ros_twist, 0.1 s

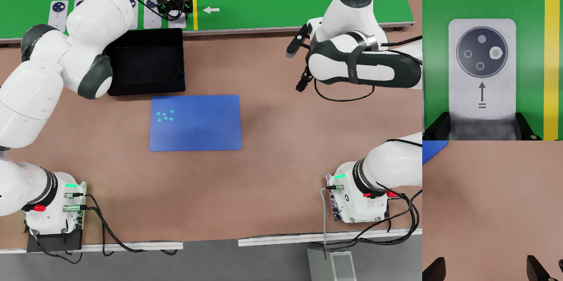R 320 -346 179, 0 0 -100, 81 -59 0, 90. L 705 102 57, 13 1 -99, 1 -100 -1, 73. Camera -158 -8 1029, 31 -1 -95, -4 -100 0

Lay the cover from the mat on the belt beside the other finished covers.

right_twist: {linear: {x: 0.000, y: 0.000, z: 0.000}, angular: {x: 0.00, y: 0.00, z: 0.00}}
right_gripper: {position: 0.090}
left_twist: {linear: {x: -0.002, y: 0.000, z: -0.017}, angular: {x: 0.00, y: 0.00, z: 0.00}}
left_gripper: {position: 0.060}
